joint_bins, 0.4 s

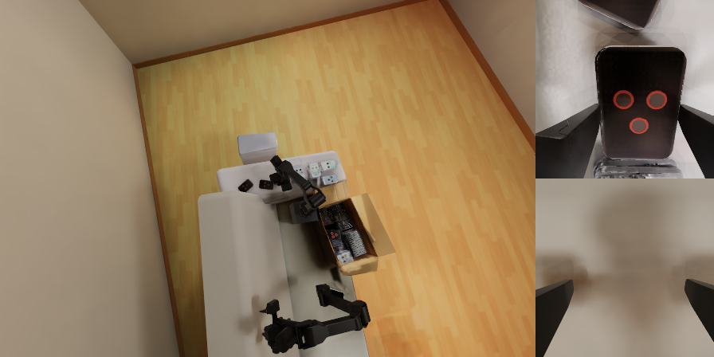R joints 0 69 74 -45 1 1, -347 -232 285, -77 2 -64, 3 100 0, 86. L joints -63 92 54 -54 0 -70, -111 463 33, 1 -1 -100, -11 99 -1, 56. Camera -261 178 1329, 4 23 -97, 99 -16 0

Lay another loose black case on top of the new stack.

128 128 128 128 128 128 255 128 128 128 128 128 128 214
